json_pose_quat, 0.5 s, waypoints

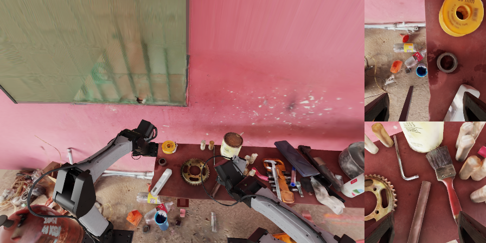R 258 -217 154, 66 -13 -74, -31 -95 -10, 66. L 365 183 142, 36 -4 -93, -1 -100 4, 75. Camera -99 -27 870, 69 5 -72, 6 -100 -1
{"right": {"position": [0.258, -0.217, 0.154], "rotation": [0.008, 0.919, -0.164, 0.358], "gripper": 0.066}, "left": {"position": [0.365, 0.183, 0.142], "rotation": [0.019, 0.983, -0.004, 0.182], "gripper": 0.075}}

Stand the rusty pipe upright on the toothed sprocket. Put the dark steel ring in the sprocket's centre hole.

{"right": {"position": [0.257, -0.192, 0.120], "rotation": [0.020, 0.885, -0.236, 0.400], "gripper": 0.059}, "left": {"position": [0.392, 0.138, 0.104], "rotation": [0.026, 0.984, 0.005, 0.177], "gripper": 0.070}}
